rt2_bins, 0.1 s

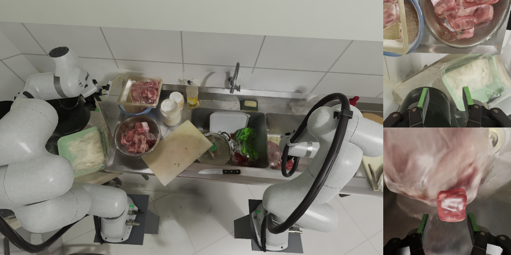R 321 -569 224, -23 -6 -97, 30 -95 -1, 64. L 451 495 590, 1 0 -100, -100 -3 -1, 56. Camera -113 -3 1473, 46 3 -89, 4 -100 -1

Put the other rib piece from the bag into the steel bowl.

0 127 128 125 128 128 128 77 128 128 128 128 128 128 97
